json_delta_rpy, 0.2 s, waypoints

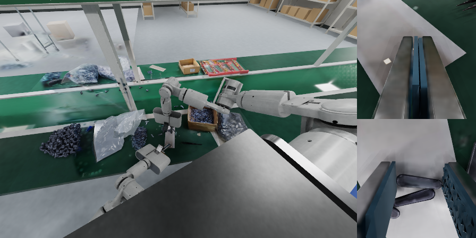R 475 -191 14, 1 0 -100, 73 69 1, 28. L 377 -139 15, 38 -80 -47, -91 -42 -1, 0. Base. Head -28 52. Camera 54 -29 689, 55 -31 -78, -49 -87 0

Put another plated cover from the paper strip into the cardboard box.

{"right": {"position": {"x": 0.0, "y": 0.0, "z": -0.1}, "rotation": {"roll": 0.0, "pitch": 0.0, "yaw": 0.1}, "grip": 0.25}, "left": {"position": {"x": 0.5, "y": 0.0, "z": -0.1}, "rotation": {"roll": 0.6, "pitch": 0.2, "yaw": 0.0}}}
